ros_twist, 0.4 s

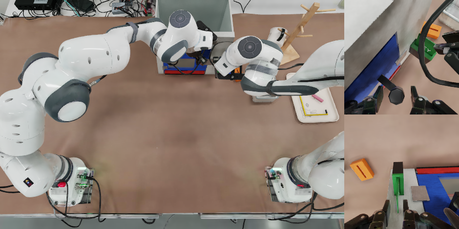R 498 -217 212, 47 -1 -88, 1 100 0, 22. L 514 -98 209, 23 -29 -93, -79 -61 0, 46. Camera -89 21 1043, 35 1 -94, 0 -100 -1

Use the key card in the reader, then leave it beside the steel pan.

right_twist: {linear: {x: 0.022, y: -0.002, z: -0.053}, angular: {x: 0.00, y: 0.00, z: 0.00}}
right_gripper: {position: 0.022}
left_twist: {linear: {x: 0.000, y: 0.000, z: 0.000}, angular: {x: 0.00, y: 0.00, z: 0.00}}
left_gripper: {position: 0.045}
